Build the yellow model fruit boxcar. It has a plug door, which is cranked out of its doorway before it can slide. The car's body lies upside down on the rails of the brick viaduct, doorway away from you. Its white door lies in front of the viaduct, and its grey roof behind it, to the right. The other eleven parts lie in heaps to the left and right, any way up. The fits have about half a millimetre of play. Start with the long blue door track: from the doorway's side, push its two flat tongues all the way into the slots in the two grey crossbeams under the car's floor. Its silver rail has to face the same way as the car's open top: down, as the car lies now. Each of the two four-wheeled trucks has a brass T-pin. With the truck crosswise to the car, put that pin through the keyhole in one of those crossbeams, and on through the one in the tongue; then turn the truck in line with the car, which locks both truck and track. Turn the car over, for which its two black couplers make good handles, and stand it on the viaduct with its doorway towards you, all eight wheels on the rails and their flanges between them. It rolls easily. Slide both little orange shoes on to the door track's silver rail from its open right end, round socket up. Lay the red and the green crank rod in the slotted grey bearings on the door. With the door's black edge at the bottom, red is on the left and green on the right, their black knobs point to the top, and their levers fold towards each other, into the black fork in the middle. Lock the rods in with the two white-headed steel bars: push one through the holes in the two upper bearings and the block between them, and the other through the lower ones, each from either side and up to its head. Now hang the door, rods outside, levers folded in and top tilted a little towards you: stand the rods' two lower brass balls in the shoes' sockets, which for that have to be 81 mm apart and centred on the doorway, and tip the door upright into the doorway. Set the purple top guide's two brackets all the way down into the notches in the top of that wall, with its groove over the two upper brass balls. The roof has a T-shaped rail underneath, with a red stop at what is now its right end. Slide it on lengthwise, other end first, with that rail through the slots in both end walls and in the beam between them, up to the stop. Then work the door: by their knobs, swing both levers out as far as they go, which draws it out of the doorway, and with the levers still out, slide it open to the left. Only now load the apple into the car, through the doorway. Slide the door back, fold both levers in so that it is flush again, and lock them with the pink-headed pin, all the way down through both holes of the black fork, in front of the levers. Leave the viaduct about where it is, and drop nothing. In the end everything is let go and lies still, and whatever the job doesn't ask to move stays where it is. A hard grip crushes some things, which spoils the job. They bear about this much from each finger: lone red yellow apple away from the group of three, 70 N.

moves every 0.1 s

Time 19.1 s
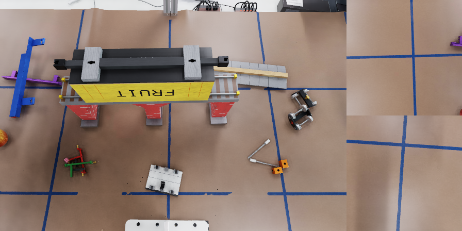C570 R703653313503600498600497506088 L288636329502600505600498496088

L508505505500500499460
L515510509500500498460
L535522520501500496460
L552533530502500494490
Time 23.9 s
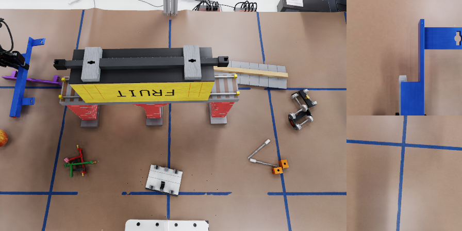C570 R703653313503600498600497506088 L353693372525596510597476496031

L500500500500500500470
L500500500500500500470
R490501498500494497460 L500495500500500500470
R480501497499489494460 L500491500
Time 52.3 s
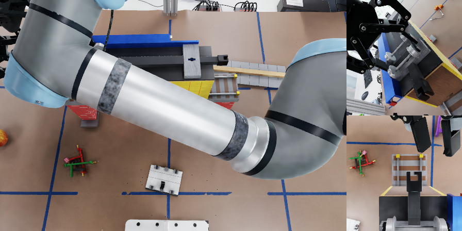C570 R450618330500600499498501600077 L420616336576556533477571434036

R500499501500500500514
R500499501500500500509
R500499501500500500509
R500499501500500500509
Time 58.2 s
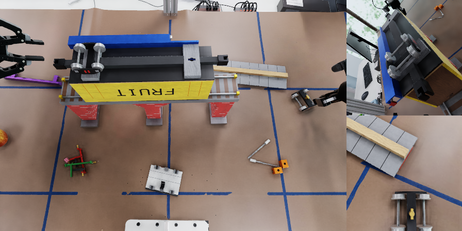C570 R631683334491597524592499539032 L420616336576556533477571434036

R489532524
R491533519
R493529514
R495526510
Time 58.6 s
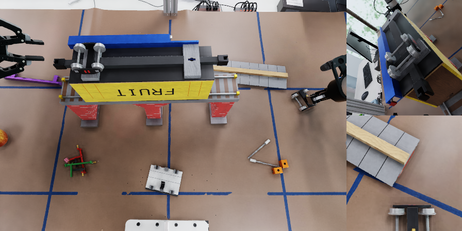C570 R629691339491597524592499539032 L420616336576556533477571434036

R496519506
R497514504
R498509503
R498505502
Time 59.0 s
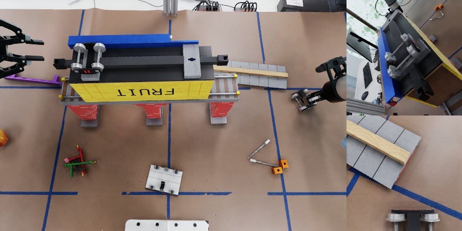C570 R628695340491597524592499539032 L420616336576556533477571434036

R498502501
R498501501
hold
hold
R499500500500500500468
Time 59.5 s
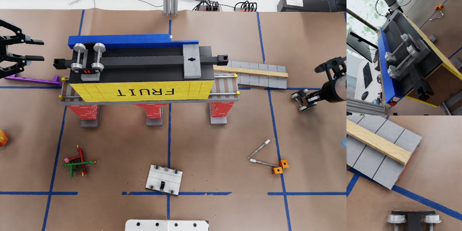C570 R628695340491597524592499539032 L420616336576556533477571434036

R499500500500499500468
R500500500500500500468
hold
R500500500500500500478
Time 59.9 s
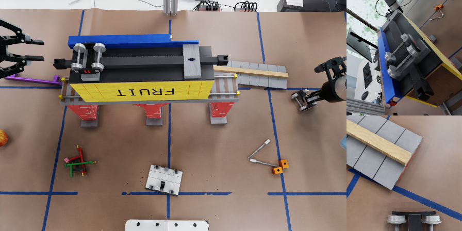C570 R628695340491597524592499540017 L420616336576556533477571434036

R500500500499500500484
R500500500499500500484
R500495500499500500484 L509496497497498499540
R501491500 L519492494494497499540
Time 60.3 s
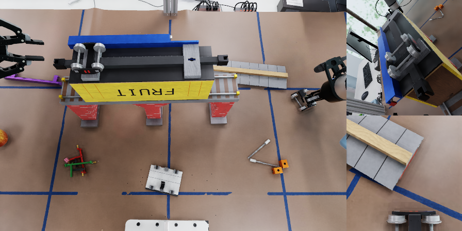C570 R628695340491597523592499540016 L420616336576556533477571433036

R501479500501500501490 L542482486486493497540
R499469500 L563473478479489495540
R491454496509495506490 L582466472472486493536
R482442492515491511490 L595461468468484492521
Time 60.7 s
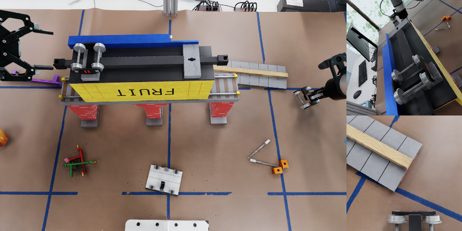C570 R627690340490597524592499540016 L431611332576558531483563424076

R467425485527485520490 L602459466465483492512
R455412479536480527490 L606458465464482492512
R445402474542477532490 L608458465463482492500
R439396469546475536490 L609457465463482492500
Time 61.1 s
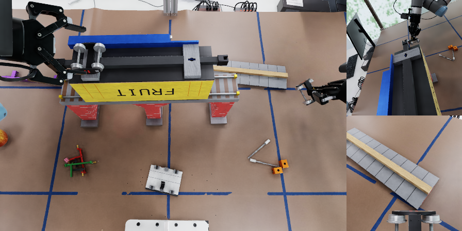C570 R617670336466582546583504555016 L458601324576561523501535406087

R437392466548474538490 L609457466463482492500
R437389464549473539490 L610457466463482492500
R438388462549473539490 L610457467463481492500
R440389461549473539490 L610458467463481492500
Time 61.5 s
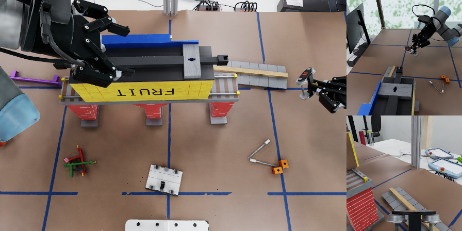C570 R601644329433543560567501574016 L485591316577562516517504402087

R441389460549473539490 L611457467463481492500
R442390460549473540490 L610458467463481492500
R443391460549473540490 L611458467463482492500
R444392460550473540490 L611457467463482492500
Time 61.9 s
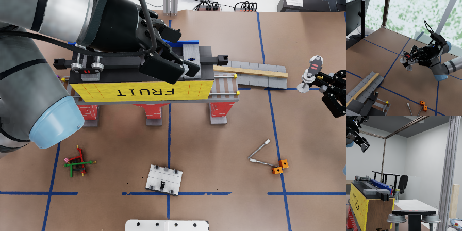C570 R585617320413494550550487586016 L511581308579561509532472409087

R444393460550473540490 L608458467464482492500
R445394460550473539490 L606458467464482492500
R446397461549474539490 L589464472470485493500
R448399461548474538490 L573470477475488495500
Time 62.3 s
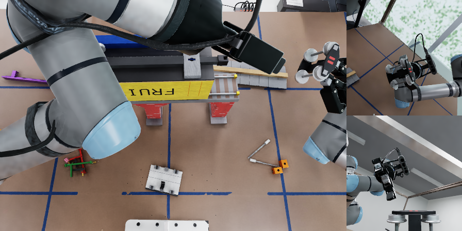C570 R573594312413456522539467586016 L534572301582558504540448424087

R457416467541478532490 L549480484483492496500
R466431473533482526490 L530488490490495498500
R478455481523488517490 L517493494494497499500
R487472489514493511490 L509496497497499499500
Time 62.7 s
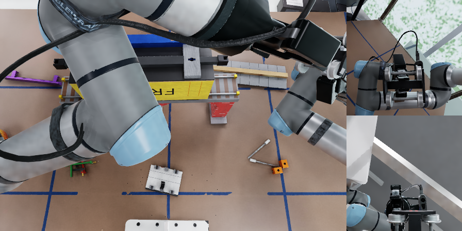C570 R562574304428432487535448578016 L545567297583556502543437435087

R494485494507496506490 L505498499
R498493497503498503490 L503499499
R500496499 L501499499
R500498500
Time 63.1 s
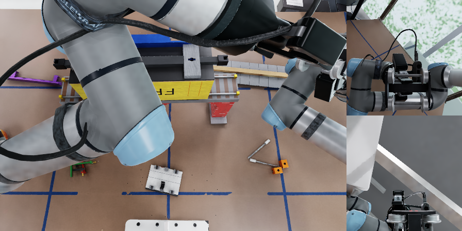C570 R561571303431430482535446577016 L546567297583555501543436436087

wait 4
L502500503
L505500505
L513500511501499501500
L519499516
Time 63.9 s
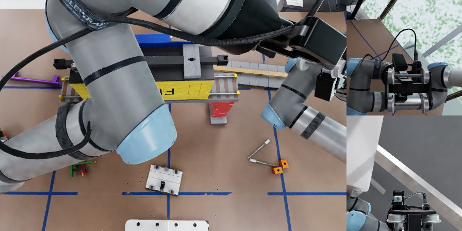C570 R561571303431430482535446577016 L547567298583555501543436436087

L525500519
L529502520
L530506516
L529510512
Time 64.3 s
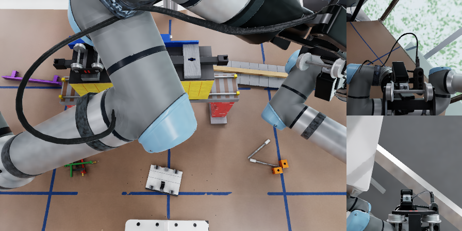C570 R561571303431430482535446577016 L554568302583556502544437436087

L526512507
L523512504
L517510502
L513507501
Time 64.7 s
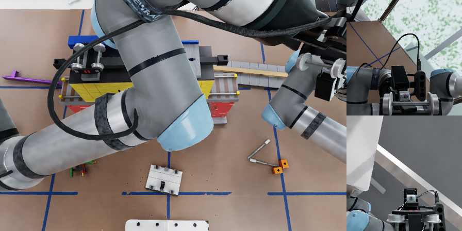C570 R561571303431430482535446577016 L559570303583556502544437436087

L508505501
L505503501
L503502501
L502501500
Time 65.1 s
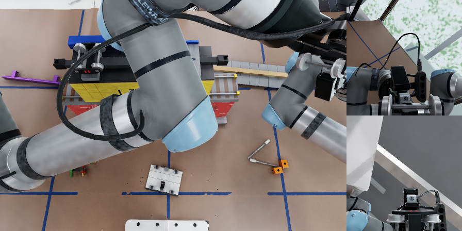C570 R561571303431430482535446577016 L561571303583556502544437436087

hold
hold
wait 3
L500500500500500500460
L500500500500500500460
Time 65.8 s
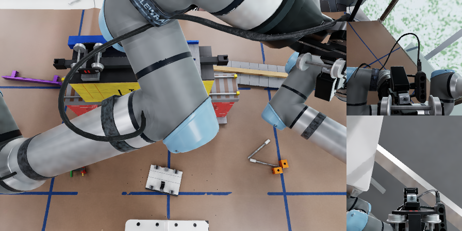C570 R561571303431430482535446577016 L561571303583556502544437436087

L500500500500500500460
hold
L500500500500500500460
L500500500500500500460
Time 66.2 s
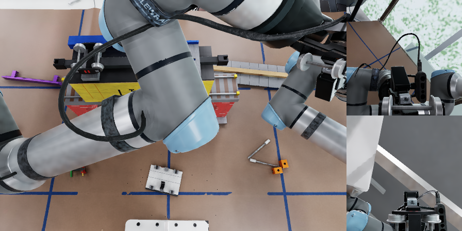C570 R561571303431430482535446577016 L561571303583556502544437436077

R500500500500501500514 L500500500500500500460
R500500500500501500508
R500500500500501500508
R500500500500500500508
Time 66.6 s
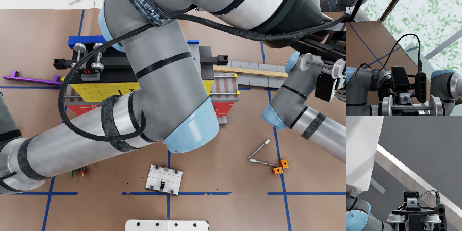C570 R561571303431430482535446577022 L561571303583556502544437436077

R501502500500500500506
R503504501
R510511503 L499500500
R516517505 L499500501
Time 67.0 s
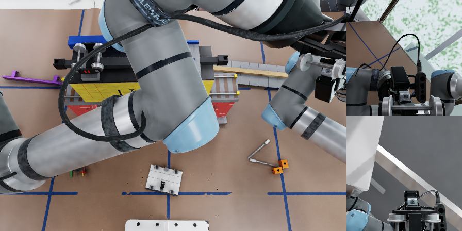C570 R561572303431430482535446577024 L561571303583556502544437436076

R519528511500503497500 L489509507497495506490
R519537516501505494500 L479517514495491512490
R505551528502514486500 L458532527490483523490
R490562539503521478500 L439545538487476532490
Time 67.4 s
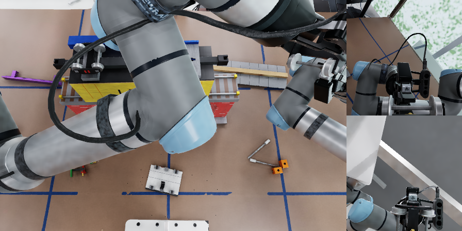C570 R565578305428432484535445576024 L558574305579561504551439439076

R473573550504529471500 L424555545484471540490
R461580558505534465500 L413561549482468544490
R455585563506537461500 L408564551481466547490
R451589566506538459500 L406562551481466548490
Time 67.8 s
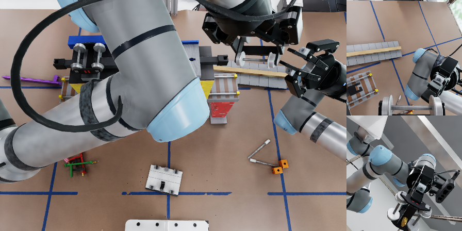C570 R556598319411456506538432562024 L538590318548587510584458467076

R451589565505538459500 L409561548482467546490
R452588564505537459500 L412559545482468544490
R461574553505531465500 L430553534486475535490
R469562543504526471500 L446547525489481526490
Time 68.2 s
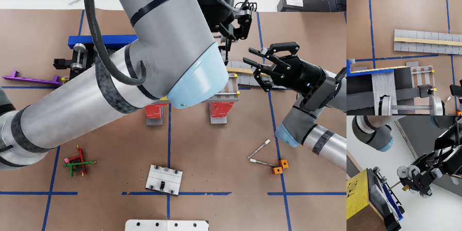C570 R545618335407485533530418549024 L518605329511599504599489495076

R481542528503517480500 L466537516493488517490
R489526517502510488500 L480528509496493509490
R494514509501505494500 L489518506498496505490
R498507504500503497500 L495511503500498502490
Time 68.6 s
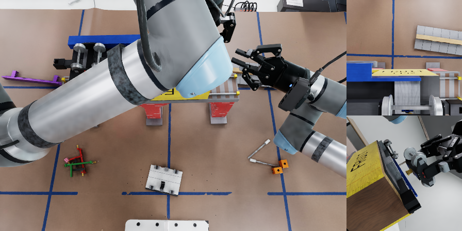C570 R541626340410497543524414544024 L512612332501600501600499503076

R499503502 L496507501
L497505500
L498503500
L499502500
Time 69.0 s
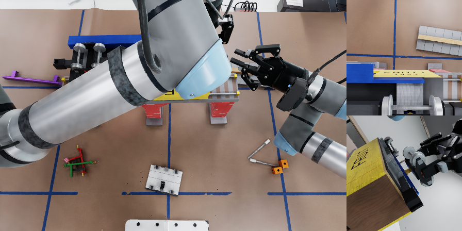C570 R541626340410498544524413544024 L511613332500600501600500503076

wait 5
L500501500
L500502500500500501490
L500503500
L500504500
L500505500
L500505500
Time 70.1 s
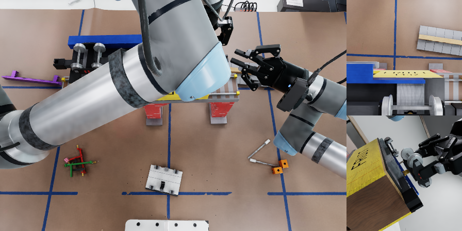C570 R541626340410497544524414544024 L511614332499600501600501503076

L500505500
L500506501
L499506501
L499507500
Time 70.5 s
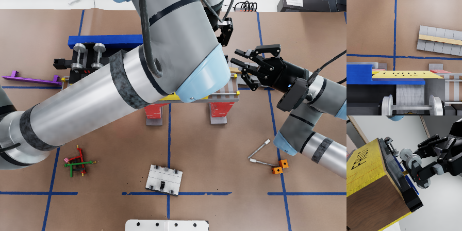C570 R541626340410497544524413544024 L511615332499600501600501503076

L499507500
L500506500
L500506500
L500505500
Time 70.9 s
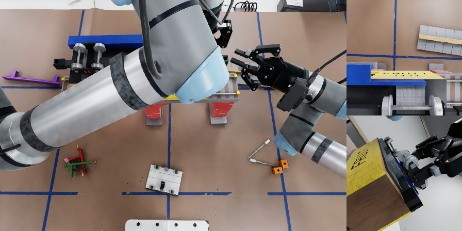C570 R541626340410498544524413544024 L511617332499600501600501503076

L500504500
L499503500
L499502500
hold
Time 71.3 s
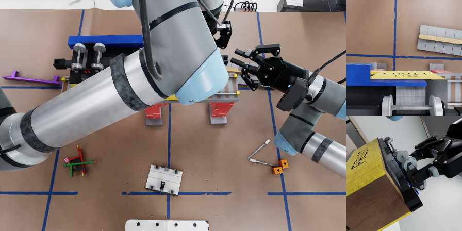C570 R541626340410498544524413544024 L511617332499600501600501503076

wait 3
L500501500
hold
L500501500500495500490
L500501500500491500490
L500501500500483500490
L500501500500478500490
